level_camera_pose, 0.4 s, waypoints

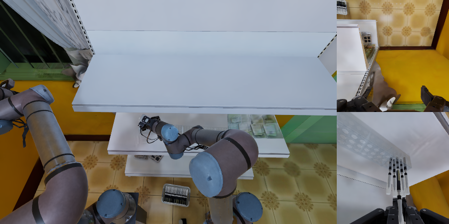R -158 920 578, -52 60 61, -78 -3 -63, 10. L -641 664 512, 0 88 48, -100 -2 3, 88. Camera 1656, -2 82 57, 100 2 0
R460730394448560561422497437010 L340666378500588548400498503088

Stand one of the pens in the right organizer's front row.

R504731391448565555426498432000
